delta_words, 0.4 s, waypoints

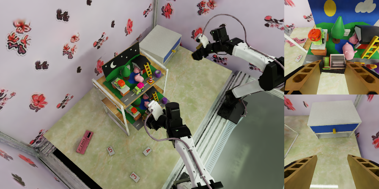R 325 824 807, -60 67 43, 59 0 81, 69. L 32 827 382, -61 56 56, 67 -1 74, 47. Camera 1024, 0 86 52, 100 0 0

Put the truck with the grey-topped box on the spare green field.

R right 0 open 1 L right 3 down 9 away 6 tipnear 1 cw 2 tipright 1 close 11
